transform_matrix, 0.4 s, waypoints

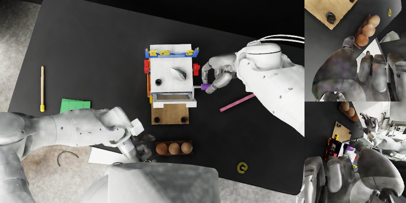R 449 -84 222, -59 15 -80, -81 -21 55, 16, tips -43 -82 195, -41 -106 195, -24 -78 96, -5 -82 91, 16 -87 80. L 214 31 54, 26 -82 -52, -95 -30 -1, 67, tips -53 57 200, -53 136 200, -25 77 99, -5 79 94, 14 83 85. Camera 245 48 1012, 15 4 -99, 24 -97 0
right matrix: 0.086 -0.806 -0.586 0.449 -0.966 -0.212 0.150 -0.084 -0.245 0.553 -0.797 0.222; gripper: 0.016; thumb: -0.043 -0.082 0.195; index: -0.041 -0.106 0.195; middle: -0.024 -0.078 0.096; ring: -0.005 -0.082 0.091; little: 0.016 -0.087 0.080
left matrix: 0.152 -0.954 0.260 0.214 -0.495 -0.301 -0.815 0.031 0.855 -0.005 -0.518 0.054; gripper: 0.067; thumb: -0.053 0.057 0.200; index: -0.053 0.136 0.200; middle: -0.025 0.077 0.099; ring: -0.005 0.079 0.094; little: 0.014 0.083 0.085

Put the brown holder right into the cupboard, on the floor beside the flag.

right matrix: 0.087 -0.806 -0.585 0.449 -0.966 -0.212 0.149 -0.084 -0.244 0.552 -0.797 0.222; gripper: 0.000
left matrix: 0.153 -0.956 0.251 0.223 -0.490 -0.294 -0.821 0.003 0.858 0.003 -0.514 0.026; gripper: 0.070; index: -0.052 0.136 0.200
